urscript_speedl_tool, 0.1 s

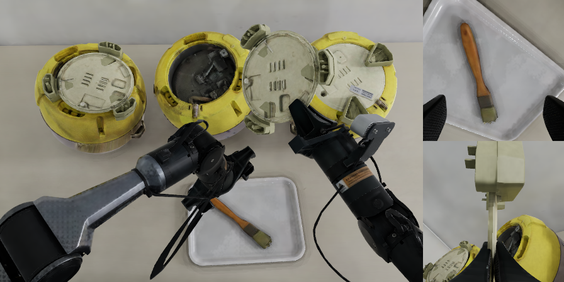R 128 530 314, -46 1 89, 68 64 35, 4. L 4 731 245, 20 98 3, 78 -17 61, 83. Camera 863, -3 90 44, 100 4 0

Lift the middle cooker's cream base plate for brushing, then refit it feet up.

speedl(in_tool([-0.049, 0.009, 0.085, 0.05, -0.10, -1.71]), a=5) # right
rq_move(255) # right
speedl(in_tool([0.054, 0.018, -0.129, -0.29, 0.20, 0.38]), a=5) # left
rq_move(41) # left
